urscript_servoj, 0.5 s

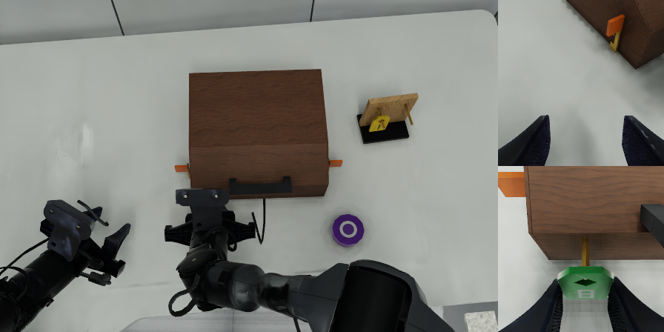R joints 68 122 -71 -60 45 112, 294 29 47, 64 -2 -77, -3 -100 0, 30. L joints -7 83 -13 41 -31 -20, 275 193 95, 66 -44 -62, -56 -83 -1, 49. Camera 23 -17 946, 37 -2 -93, -7 -100 0
servoj([1.1896, 2.1341, -1.2447, -1.0453, 0.7808, 1.9613]) # right
rq_move(179) # right
servoj([-0.1174, 1.4461, -0.2306, 0.7137, -0.5413, -0.3480]) # left
rq_move(130) # left

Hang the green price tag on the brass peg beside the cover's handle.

servoj([1.1852, 2.1361, -1.2392, -1.0571, 0.7697, 1.9776]) # right
rq_move(193) # right
rq_move(127) # left
